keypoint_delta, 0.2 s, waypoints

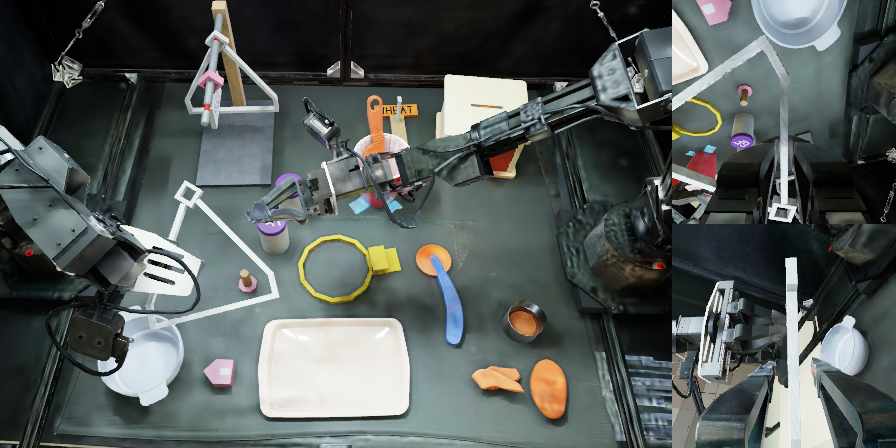R -105 593 379, -96 10 -25, 0 92 40, 26. L -223 611 321, -1 92 40, -96 -12 26, 6. Camera 812, 0 85 52, 100 0 0

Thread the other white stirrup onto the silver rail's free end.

R495501499501495498501503502 L500500500506500498494499502
